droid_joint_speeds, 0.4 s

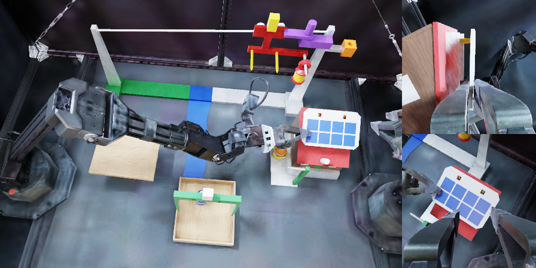R joints 21 -58 41 -46 92 70, 106 -319 291, 61 41 -68, 56 -83 0, 33. L joints 10 41 -1 -14 -42 -58, 136 -210 153, 30 -95 1, -35 -10 93, 3. Camera -230 25 838, 44 2 -90, 9 -100 2

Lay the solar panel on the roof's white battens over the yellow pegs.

[0.00, 0.00, 0.00, 0.00, 0.00, 0.00, 0.45, 0.01, 0.03, -0.01, 0.02, -0.02, -0.02, 1.00]
